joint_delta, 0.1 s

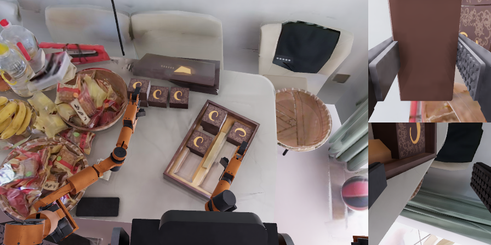R joints 102 -101 -124 -84 -61 70 -21, 474 -189 124, 81 -41 -42, 37 -21 91, 71. L joints -105 -79 143 -64 75 36 -19, 724 241 109, 96 -10 -28, -27 3 -96, 43. Camera -38 48 1364, 45 0 -89, 2 -100 2

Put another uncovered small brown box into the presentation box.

R500500500500500500500501 L509497506475478503541497
